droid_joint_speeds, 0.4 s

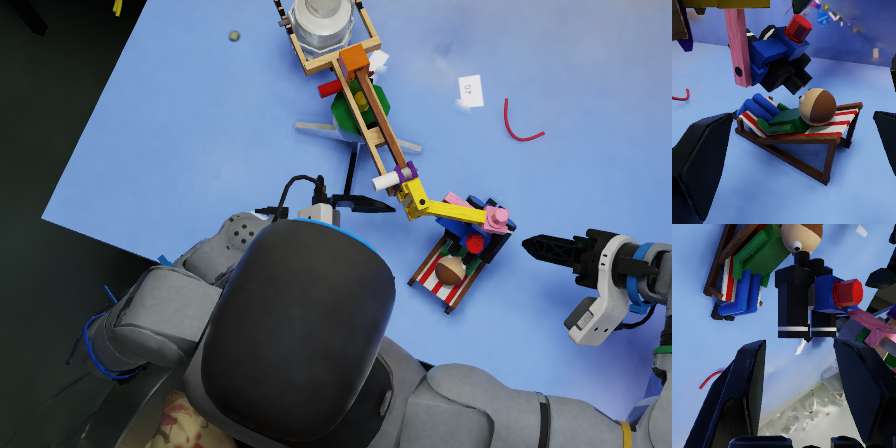R joints -42 -85 34 7 -92 -72 -47, 223 -191 154, 7 70 -71, -26 70 66, 39. L joints 12 28 -21 -30 -11 5 -41, 172 -23 111, 34 -94 -9, -94 -34 0, 79. Camera -14 -32 1008, 20 8 -98, 36 -93 0

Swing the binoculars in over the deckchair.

done
